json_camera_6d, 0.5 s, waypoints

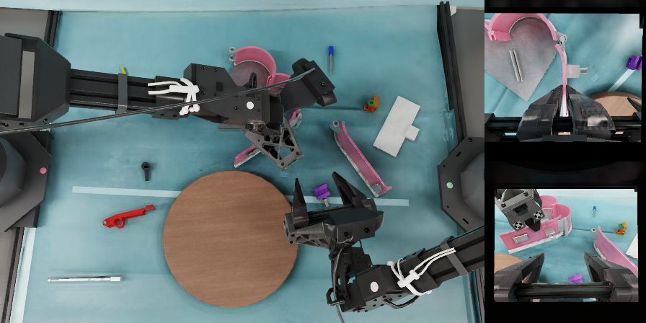R 132 34 757, -19 -84 52, 98 -16 9, 65. L 51 -48 792, 16 12 98, 57 80 -19, 3. Camera 815, 4 -27 -96
{"right": {"position": [0.132, 0.034, 0.757], "rotation": [-0.005, -0.526, -0.850, 0.982, -0.161, 0.094], "gripper": 0.065}, "left": {"position": [0.051, -0.048, 0.792], "rotation": [0.806, -0.588, -0.063, 0.569, 0.800, -0.192], "gripper": 0.003}}

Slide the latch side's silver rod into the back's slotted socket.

{"right": {"position": [0.132, 0.034, 0.758], "rotation": [-0.004, -0.526, -0.850, 0.983, -0.160, 0.094], "gripper": 0.065}, "left": {"position": [0.051, -0.045, 0.806], "rotation": [0.805, -0.590, -0.067, 0.569, 0.799, -0.193], "gripper": 0.000}}
